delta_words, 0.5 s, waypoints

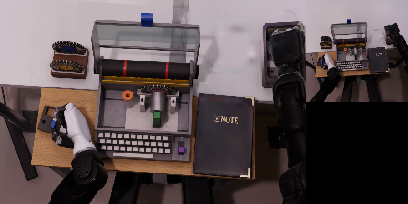R 350 1208 523, 6 89 45, -21 -43 88, 15, tips -28 95 159, -33 134 174, -34 100 113, -51 109 108, -69 116 101. L -255 1234 305, -85 53 6, 13 9 99, 25, tips -11 110 152, -9 163 147, 8 124 97, 22 122 94, 44 125 93. Camera 1267, 0 96 28, 100 0 0

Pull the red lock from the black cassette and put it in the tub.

R left 2 down 2 tipnear 1 ccw 1 close 15t500500500i500500500m500500500 L right 1 down 2 tipaway 0 close 17t500500500
